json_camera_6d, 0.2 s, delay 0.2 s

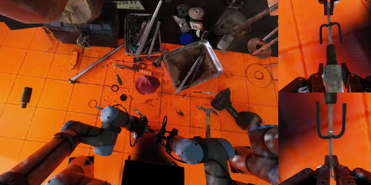R 176 275 677, 1 24 97, 39 -89 22, 7. L 47 224 693, 59 43 69, -40 89 -23, 31. Camera 755, 3 -23 -97
{"right": {"position": [0.176, 0.275, 0.677], "rotation": [-0.922, -0.374, 0.103, 0.387, -0.895, 0.222], "gripper": 0.007}, "left": {"position": [0.047, 0.224, 0.693], "rotation": [0.708, 0.139, -0.692, -0.395, 0.890, -0.226], "gripper": 0.031}}

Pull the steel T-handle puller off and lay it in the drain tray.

{"right": {"position": [0.175, 0.271, 0.665], "rotation": [-0.922, -0.371, 0.113, 0.388, -0.894, 0.224], "gripper": 0.000}, "left": {"position": [0.048, 0.220, 0.684], "rotation": [0.689, 0.129, -0.713, -0.397, 0.891, -0.222], "gripper": 0.000}}
